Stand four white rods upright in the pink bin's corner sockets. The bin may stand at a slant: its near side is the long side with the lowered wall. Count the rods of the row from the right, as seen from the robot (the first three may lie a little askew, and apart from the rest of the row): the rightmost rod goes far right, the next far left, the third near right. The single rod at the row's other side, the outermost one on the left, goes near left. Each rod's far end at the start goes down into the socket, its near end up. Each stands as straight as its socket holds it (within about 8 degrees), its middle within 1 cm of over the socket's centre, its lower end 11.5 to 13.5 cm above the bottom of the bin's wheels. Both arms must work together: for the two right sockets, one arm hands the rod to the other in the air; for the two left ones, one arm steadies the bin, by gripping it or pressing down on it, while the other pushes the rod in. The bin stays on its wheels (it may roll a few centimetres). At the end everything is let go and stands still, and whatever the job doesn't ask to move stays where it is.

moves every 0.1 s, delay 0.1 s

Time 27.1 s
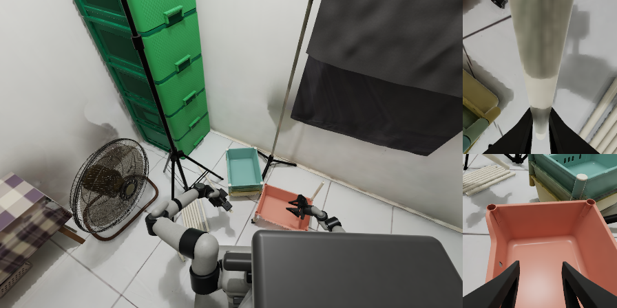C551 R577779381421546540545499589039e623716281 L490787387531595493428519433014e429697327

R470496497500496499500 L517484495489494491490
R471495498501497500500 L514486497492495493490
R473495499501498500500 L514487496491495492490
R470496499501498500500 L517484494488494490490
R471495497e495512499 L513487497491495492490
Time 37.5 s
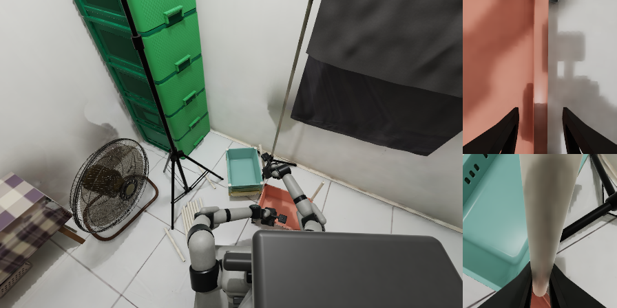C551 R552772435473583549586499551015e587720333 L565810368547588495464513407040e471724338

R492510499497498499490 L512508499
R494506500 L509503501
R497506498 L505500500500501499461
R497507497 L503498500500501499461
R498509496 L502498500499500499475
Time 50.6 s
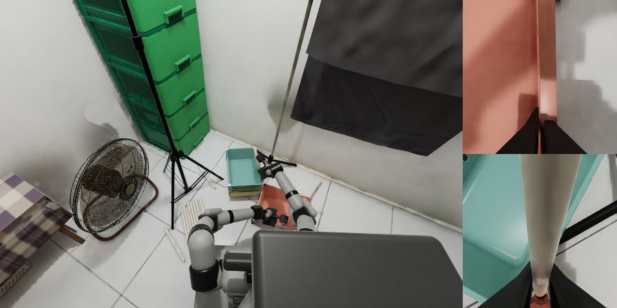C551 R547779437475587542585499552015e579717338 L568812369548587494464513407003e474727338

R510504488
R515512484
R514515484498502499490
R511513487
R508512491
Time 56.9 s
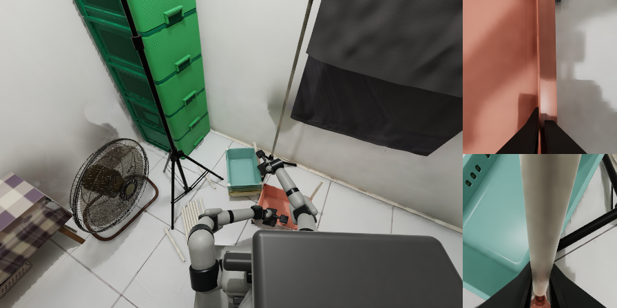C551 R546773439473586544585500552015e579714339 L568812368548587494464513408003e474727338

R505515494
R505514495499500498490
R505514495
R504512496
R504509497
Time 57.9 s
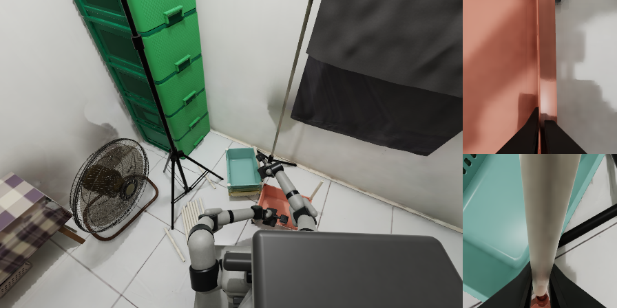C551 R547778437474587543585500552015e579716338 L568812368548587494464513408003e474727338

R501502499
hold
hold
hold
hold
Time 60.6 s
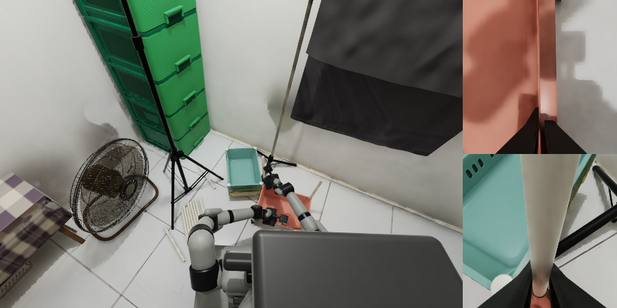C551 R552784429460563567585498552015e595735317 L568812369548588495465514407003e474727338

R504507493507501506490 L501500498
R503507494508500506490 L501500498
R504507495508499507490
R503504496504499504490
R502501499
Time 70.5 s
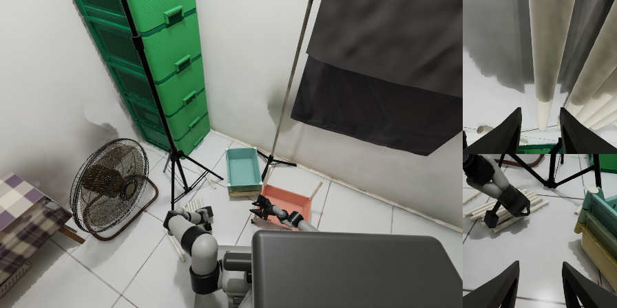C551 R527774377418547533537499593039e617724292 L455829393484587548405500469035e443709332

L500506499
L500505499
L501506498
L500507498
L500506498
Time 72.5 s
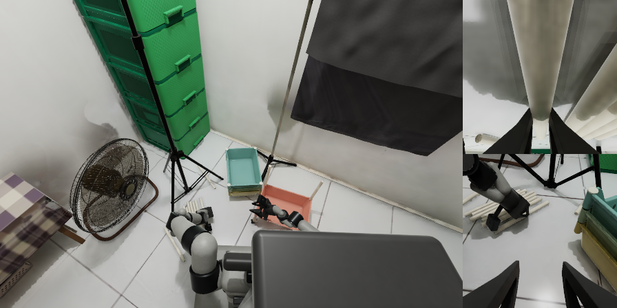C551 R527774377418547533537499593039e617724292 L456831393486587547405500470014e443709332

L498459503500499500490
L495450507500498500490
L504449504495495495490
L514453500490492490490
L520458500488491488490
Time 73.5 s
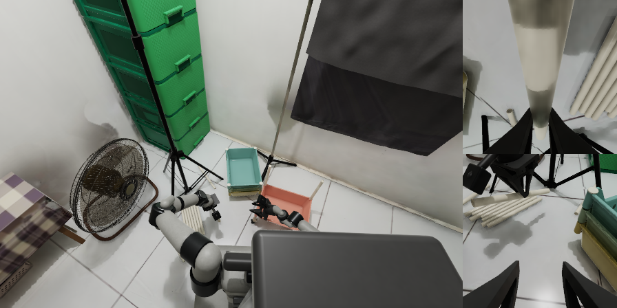C551 R527774377418547533537499593039e617724292 L472796389506598516414513451014e435684329

L522470497488492488490
L523471497487492488490
L524472497487492487490
L523473497487492487490
L521477497487492487490
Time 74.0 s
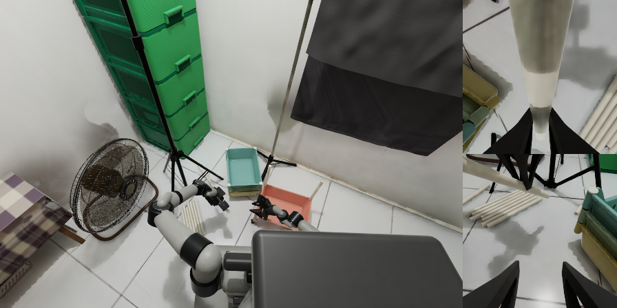C551 R527774377418547533537499593039e617724292 L486780386529595493426517435014e435681329

L522478497487492487490
L523482495487492487490
L525482494487492487490
L525483495486492487490
L525484496486492487490
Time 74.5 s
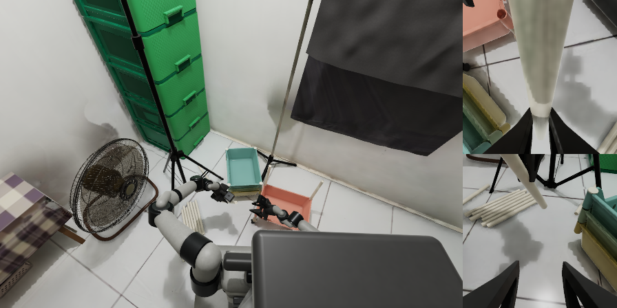C551 R527774377418547533537499593039e617724292 L497771384549584478439515422014e435683330

L525486497487492487490
L526487495487492487490
L524488496487493488490
L520489497489494490490
L519490497492496491490
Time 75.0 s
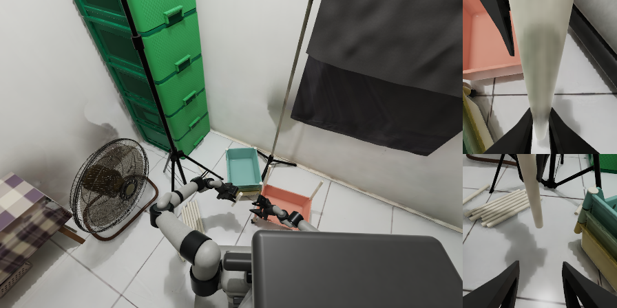C551 R527774377418547533537499593039e617724292 L509764382570565469455506411014e435687331

L511494498495498495490
L509495498496498496490
L510494499496498495490e498507499
L510493499496498495490e498508499
L507495498496498496490
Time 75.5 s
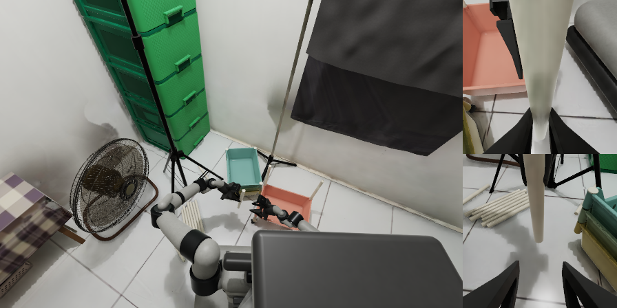C551 R527774377418547533537499593039e617724292 L515761381576556467458503409014e435690331

L504497498496498497490
L504496500497498497490
L505495500497498497490
L505495499497498497490
L504496500498499498490
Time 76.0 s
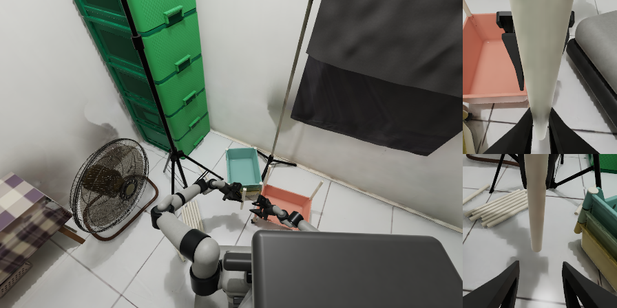C551 R527774377418547533537499593039e617724292 L517760380579551466461500408014e434692331

L502497501
L501498501
L500498501
L500498501
hold
hold
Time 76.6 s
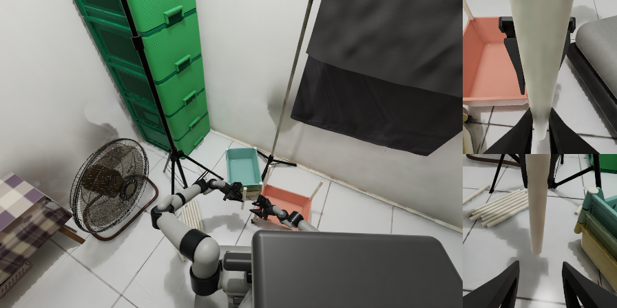C551 R527774377418547533537499593039e616725292 L517760381580551467462499408014e434692331

hold
R491500502
R483500505
R476499507
R478500508
R479501508
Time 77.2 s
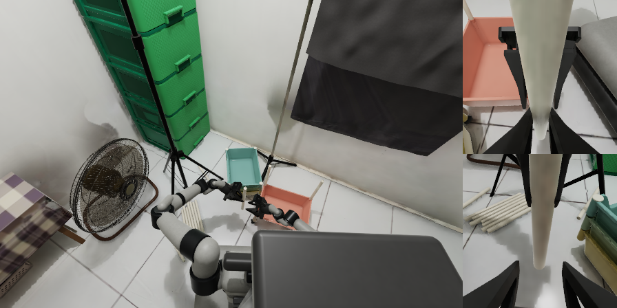C551 R521774378418547533537499593039e613728294 L517760381580550466461499408014e434692331

R478500508
R486500506501500500461
R494500503501500500461
R500502502500500499475
R501503500500500499486
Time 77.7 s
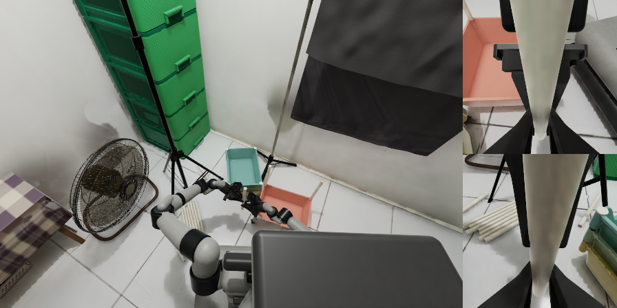C551 R514773381418546533537499593015e609733297 L517760380580550466461499408014e434692331

R501503500500500499486
R500503500500500500486
R500503500 L500500500500500500521
R501503500 L500500500500500500521
R501502500 L500500500500500500518
R499498499
R498498499
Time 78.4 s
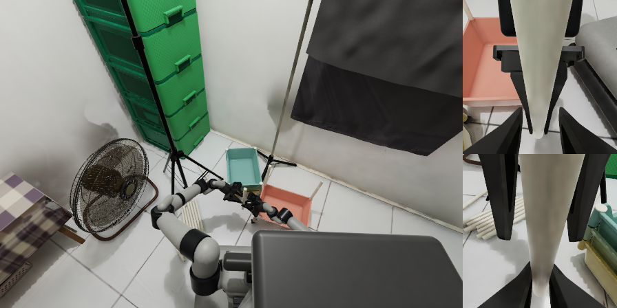C551 R515774381418547534537498593015e610731296 L517760381580550466461499408033e434692331

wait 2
R513495495499501499490 L489499503
R527490492498502498490 L478498506
R538489492499502497490 L470498509501500501500
R527496495499502497490 L477501506
R520501495498503496490e512475500 L477507497503501505500
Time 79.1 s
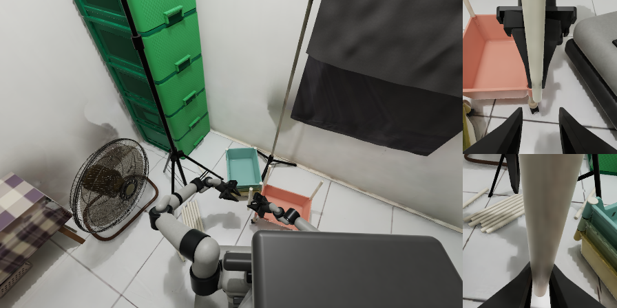C551 R524771378420549534538499592015e615725294 L510759383579551467461500408033e433691330

R519500497497504496490e511474502 L471512490506503509500
R522499499497503494490 L468513489507503511500
R523496503498504494490 L468512492508502511500
R523497501497504494490 L469512490509504512500
R522499501498504494490 L473511489508504510500
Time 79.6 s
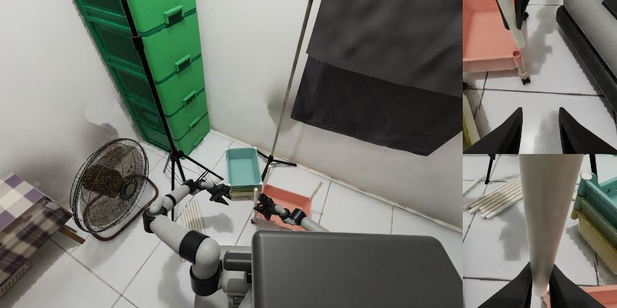C551 R533772375425557534543503590015e620714293 L496765379569565469457503410033e429687325

R522498501498504494490 L472511490508503510500
R523498500497505494490e506471501 L470513489509503511500
R523498502498504494490e504472502 L473512489508503510500
R524498502498504494490 L472511490508503511500
R526499502497505494490 L471511490509504512500
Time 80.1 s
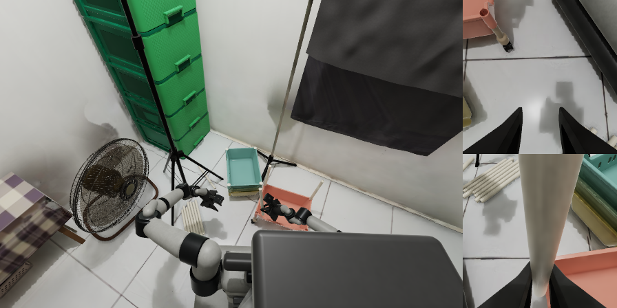C551 R543772374433566535549504587015e623702293 L481772373553581476450507414033e425680319

R523499501497504494490 L473510491508503510500
R522499501498504494490 L471511490508502510500e492493484
R523499500497505494490 L469513489509503512500e492493483
R521499500497504494490 L472512489508502510500
R521498500497504494490 L471514488507502510500
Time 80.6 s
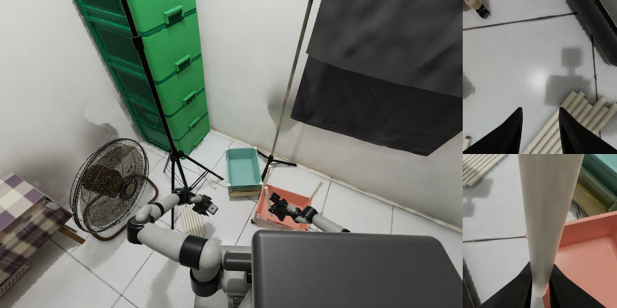C551 R554773373442574534556505583015e624694292 L467779368536592486443509418033e422676313

R522498499497504494490 L470513488508503512500
R522498500498504494490 L473510491508503511500
R522498500498504494490 L473510491508503510500
R523499499497504494490 L470512490509504511500
R521499500497504494490 L473511489508503510500
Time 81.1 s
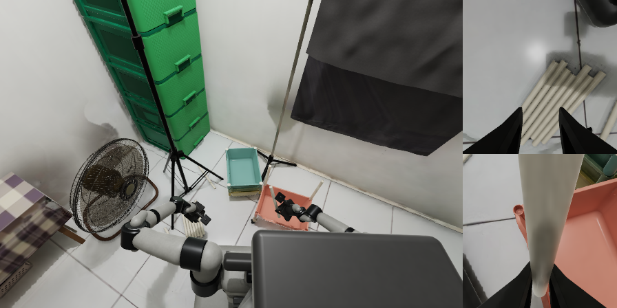C551 R564773372451581533561504579015e624688291 L453785362517599498436509423033e420673307

R522499500497504494490 L473511489508503510500
R525499500497505494490e497485499 L471511491509504511500
R525499501497505494490 L473510490507503510500
R523496503498504493490 L473511489508503510500
R522495505499504494490 L472512490509504511500
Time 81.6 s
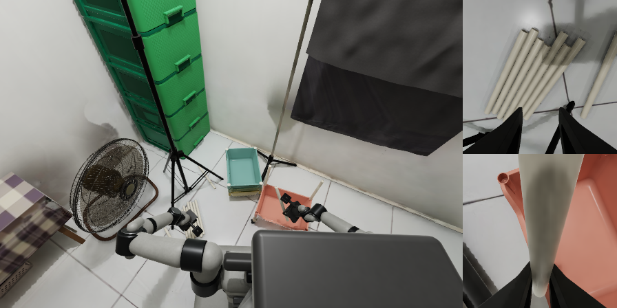C551 R574774369461587530566504575015e623682290 L440791358499599511431508428033e419672302

R521498502498504495490 L474511487507503510500
R524499501497504494490 L474511488507503510500
R524498501497504494490 L473513488509504511500
R521498501498504495490 L475513486507504509500
R521499500498504495490 L475514485506504509500
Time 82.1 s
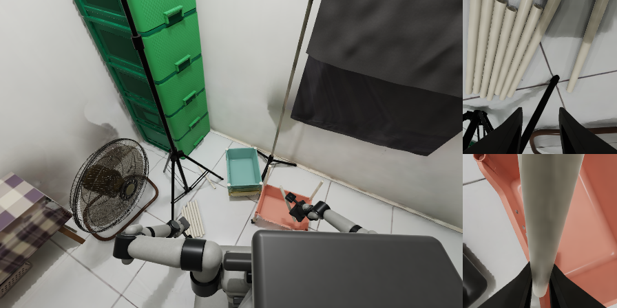C551 R584775368470592527571502571015e623680290 L426797352483595525426504433033e418674300

R523500500497504494490 L472513488508504511500
R522500501497504495490 L473513488507503510500
R516502501499503497490 L481519490504503507500
R509505499500501498490 L485520499504503505500
R508507498 L489520500503503503500
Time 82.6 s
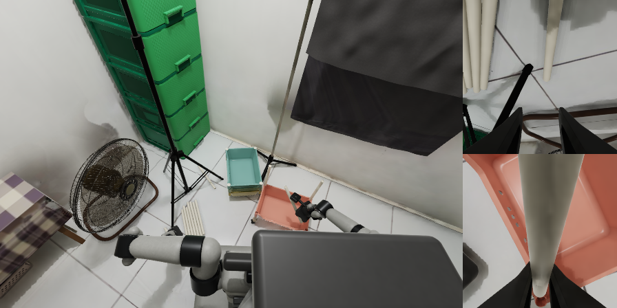C551 R591776367477594524574500567015e623680290 L413804348470588536423500436033e418679301

R507505499500501499490 L494514500502502502500
R507506498 L496512503
R506506498 L498511506
R506507497 L499510506e499510502
R506506498499501498490 L500509503e498509500
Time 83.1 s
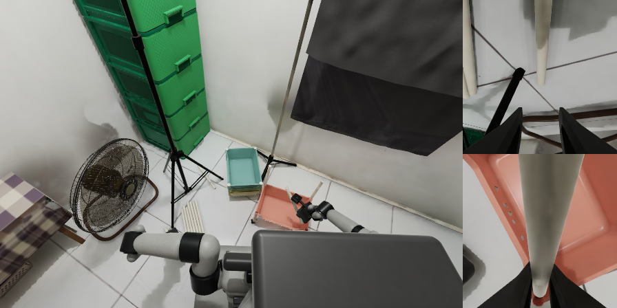C551 R593778367478594524574500567015e623680289 L410810350468586539422500437033e418685304

R505505499 L498508499
R505504500 L496507496
R503503500 L497506498
R503503500 L499505502
R503503500 L501506503
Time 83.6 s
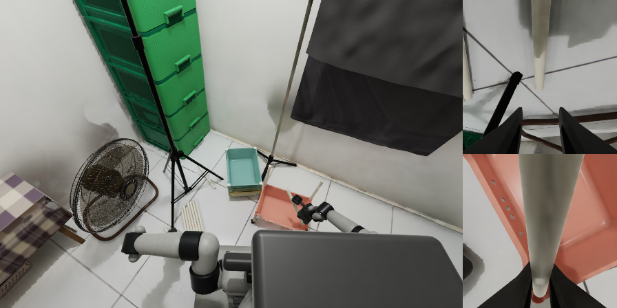C551 R594779366479595523575500566015e623681290 L408813350468587539422499437033e418688305

R503503500 L501505503
R503502500 L502503502
R503502501 L502502501
R503501501 L502502501
R502501500 L502501501
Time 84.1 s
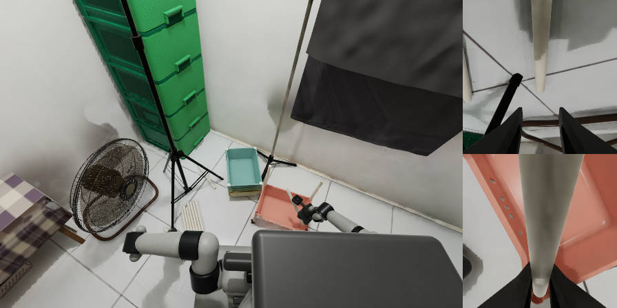C551 R595780366480595523575500566015e623681290 L408814350468587539422499438033e418689306

L502501501
hold
hold
hold
hold
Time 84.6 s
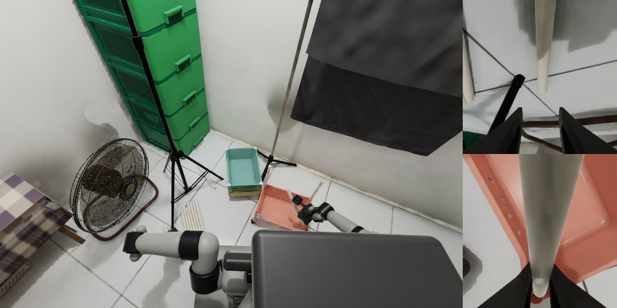C551 R595780366480595524575500566015e623680289 L409814350469587539422500438033e418691307

hold
R502503494 L495512504
R504506488 L490524509
R509507484 L490531510
R509504487 L494533508
R509503491 L496528506
R508503492 L497523505
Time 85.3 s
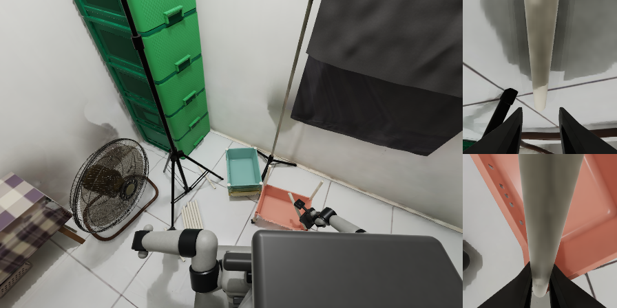C551 R598783361480595524575499566015e623678288 L403826356468586539422500438033e420700310

R505505493 L499517502
R505506494 L500512500
R503507497 L502506499
R504507498 L501503499
R503507499
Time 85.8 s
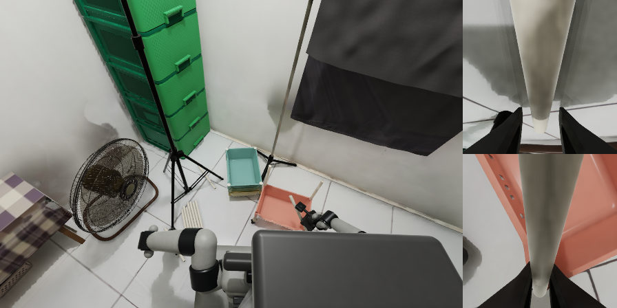C551 R599785358480595524575499566015e623677287 L403832357469587539422500438033e422707312

R500508500
R500504499505500506490
R500500498511500511490
R505500489512501513490
R512501487512502512490
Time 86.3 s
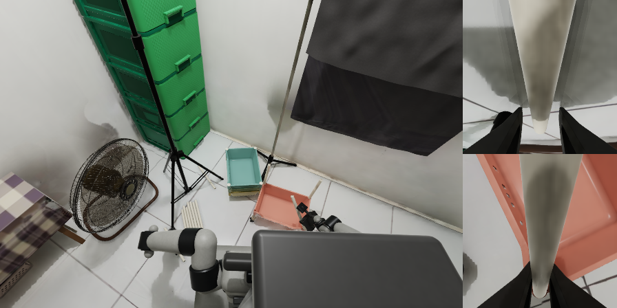C551 R598785360467586538574498567015e623676286 L403832357469587539422500438033e422707312

R512503487511502513490
R511504488511501513490
R510507487511500513490
R509508486511500513490
R505508489506500508490
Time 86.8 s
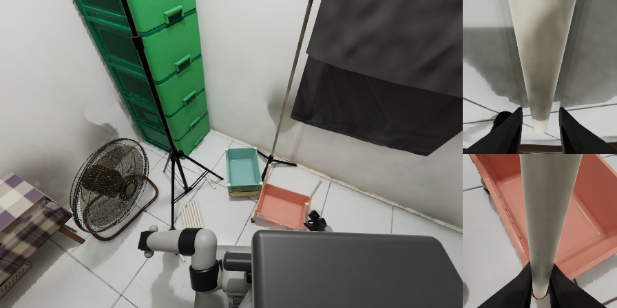C551 R603783357452566558575496566015e622677285 L403832357469587539422500438033e422707312

R501509491504500507490
R501508492504500508490
R502509490504500509490
R501506493504500507490
R502505495505500506490
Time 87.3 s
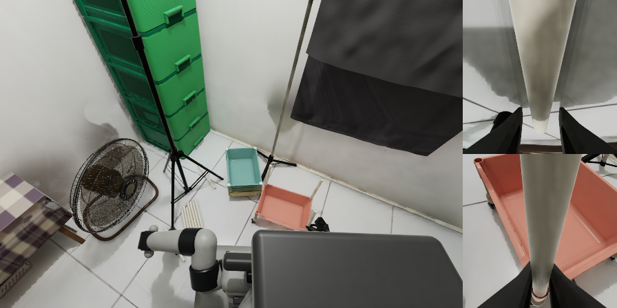C551 R605785354445552565575498566015e624685285 L403832357469587539422500438033e422707312

R501503497505500507490
R501504498504500506490
R500502499502500503490
R500500502
R500498504
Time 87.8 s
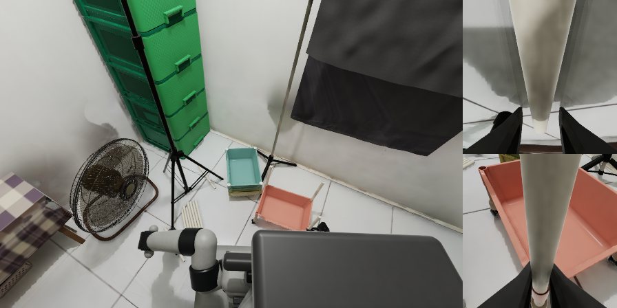C551 R605787352442545568575499566015e624691285 L403832357469587539422500438033e422707312

R500498504
R500498504
R500498504
R500498502
hold
hold
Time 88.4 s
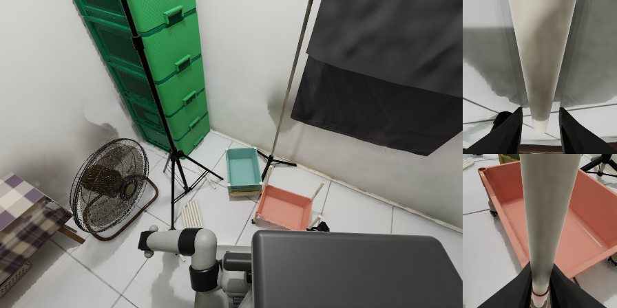C551 R605787352442544568575499566015e624691285 L403832357469587539422500438033e422707312

R500505501 L500500500500500500467
R500510501 L500500500500500500467
R499509500500500500520 L501500500500500500481
R498505497499500500520 L500499500500500500487
R500504495499500500518 L500500500500500500487
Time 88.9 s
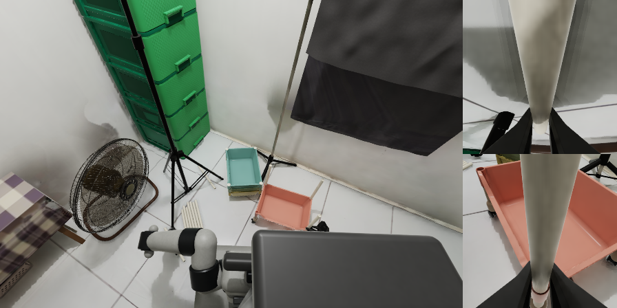C551 R605788354442543569576498565030e624693285 L403832357469587539422500438015e422707312

R500503496 L499499501500500500487
R500503496
R500502497
R500502497
R506498492 L500487499
R511495487 L500474499
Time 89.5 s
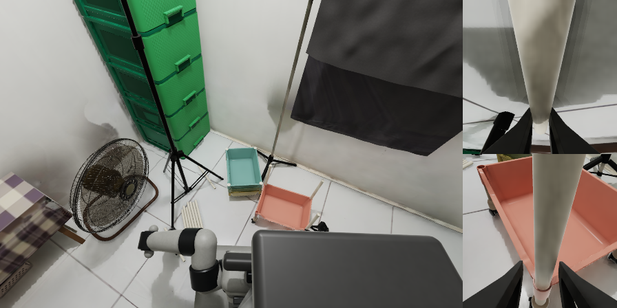C551 R605788353441543569576499566033e624693285 L403832357469587539421500438015e422706312

R514494484 L495463501
R515494486 L490459503
R511495489 L491465502
R505497489498499498500 L497467502500498500490
R499498489498498496500 L502465501499498499490
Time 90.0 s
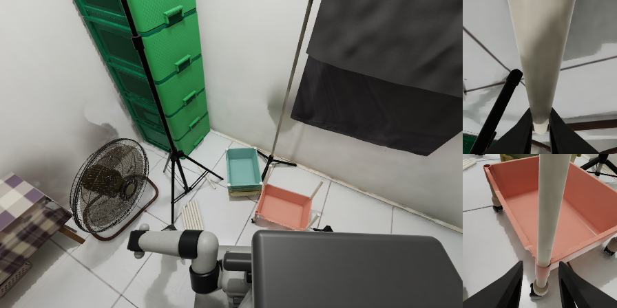C551 R610786346441544568575498566033e624690285 L404815357471588539422501438015e419691308

R497497490498498495500 L501465502
R496497492498498496500 L509469506499495497490
R497495493498498495500 L519475506497492493490
R498495493499498495500 L525478507497492491490
R494497495499498495508 L526480510498491491490
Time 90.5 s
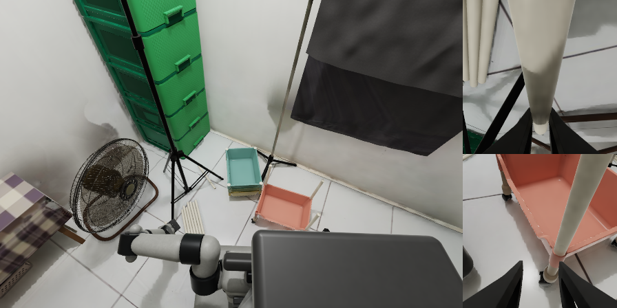C551 R607786341442551563572496570033e624685285 L414802358478592532427506432015e417680303

R490500497498498494508 L526483509497490491490
R487499499498497495505 L527486507497492491490
R488498499498497494500 L527486508497492491490
R488499498498498494500 L528486507496491491490
R488498499499498495500 L527486508497492491490
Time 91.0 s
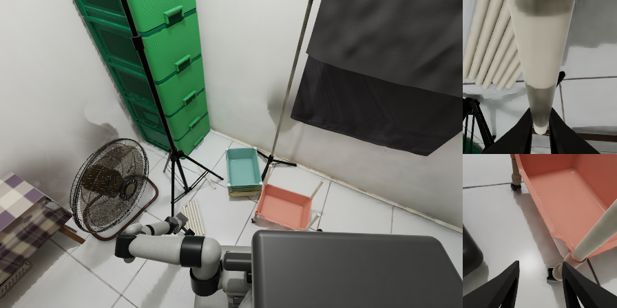C551 R600787339444559557567493574039e623681285 L428795361490597524440513421015e418676301

R489499499499498494500 L528486508497492491490
R489499499498497494500 L529487506496491491490
R488499499498497495500 L530487507496492491490
R489499499499498494500 L530487508497493491490
R489499499499498494500 L531488508497492491490
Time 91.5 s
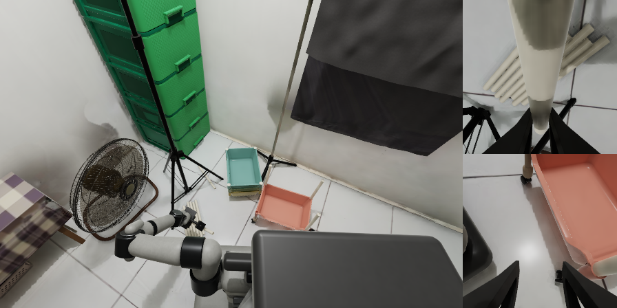C551 R595788338446566552563490577039e622677284 L442790364502598518453517413015e418674302

R488499499498497495500 L535487507496492490490
R494498501499499496500 L522492505498496494490
R494498502500499496500 L521492505498496495490
R493500501499498495500 L527491505497493494490
R490499501498497495500 L537488507497493491490
